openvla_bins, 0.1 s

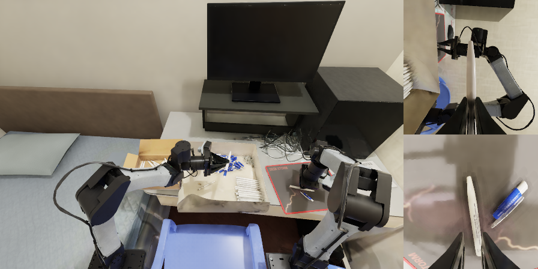R 469 233 807, 8 66 75, -36 72 -60, 21. L 96 112 701, 100 -1 7, 4 -75 -66, 9. Camera 791, -3 -70 -72

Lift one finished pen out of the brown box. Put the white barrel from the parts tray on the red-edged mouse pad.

127 127 129 129 127 127 57 128 128 128 128 128 128 11
